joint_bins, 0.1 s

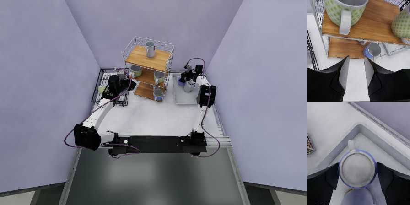R joints -8 134 106 -14 -41 -29, 595 -296 94, 66 56 -50, 65 -76 -1, 79. L joints -15 70 58 -5 14 -16, 373 150 287, 83 -46 -30, -38 -87 30, 30. Camera -181 -1 956, 50 0 -87, -1 -100 -1

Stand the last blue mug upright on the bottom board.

128 127 128 130 128 128 107 128 128 128 128 128 127 86
